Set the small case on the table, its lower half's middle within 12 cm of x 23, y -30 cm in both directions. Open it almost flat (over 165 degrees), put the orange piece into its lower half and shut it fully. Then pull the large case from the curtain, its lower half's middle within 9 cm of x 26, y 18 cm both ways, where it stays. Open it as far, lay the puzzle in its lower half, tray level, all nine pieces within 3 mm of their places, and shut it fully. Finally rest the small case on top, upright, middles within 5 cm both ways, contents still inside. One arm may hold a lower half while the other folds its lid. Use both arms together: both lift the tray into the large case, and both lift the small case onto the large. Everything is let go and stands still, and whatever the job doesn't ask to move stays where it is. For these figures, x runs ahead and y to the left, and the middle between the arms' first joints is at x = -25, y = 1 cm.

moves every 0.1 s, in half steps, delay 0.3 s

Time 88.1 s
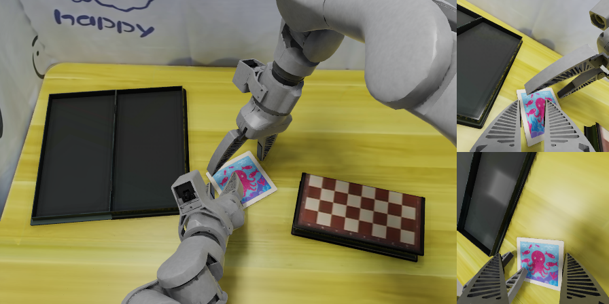C561 R498710365468592476578540549118e552589320 L493708355514564575589459519047e434658220

R506504492 L498504498
R506502490 L498504498
R507504488 L498504498
R509504486 L498504498
R509504484 L498504496
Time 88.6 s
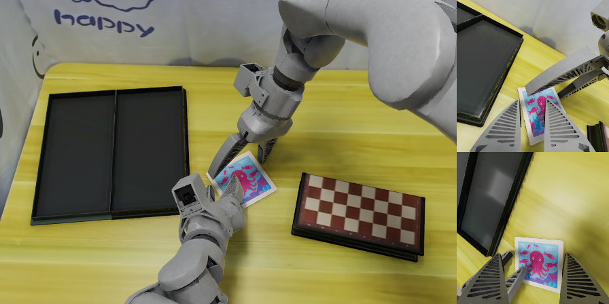C561 R498712365468592477578540549118e553589319 L493710355514564575589459519047e433658220

R511506483 L498504496
R509506484 L498504496
R509506484 L500504498
R509506486 L500504498
R509506486 L500504498
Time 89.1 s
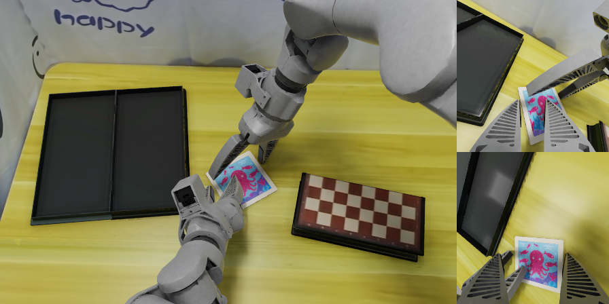C561 R498712364467592478577540549118e555587319 L493710355514564576589458518047e433658220

R509506484 L500504498
R509506486 L500504498
R509506486 L500504498
R509506486 L500504498
R509506486 L500504498
R509506486 L498504498
R509504486 L500502498
R507504486
R507502486 L504502496
R507502486e502496500 L504502496e494502504
R507502488 L506502496
R508502490 L512502497
R508502490e502498500 L512500497e496502508
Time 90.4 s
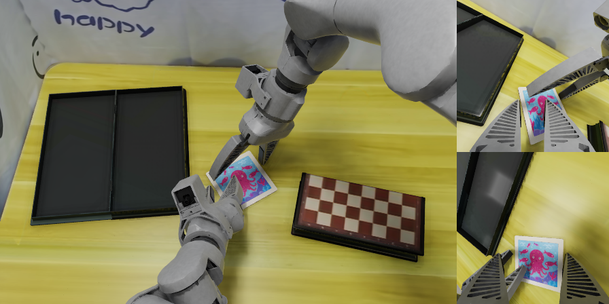C561 R499712364467592478577540549118e556586319 L493710354514564576589459519047e433658220

R506502490 L516500495
R506502490 L520500495
R506502490e502498500 L516502497e498502508
R506502490 L516502497
R506502492 L520500495
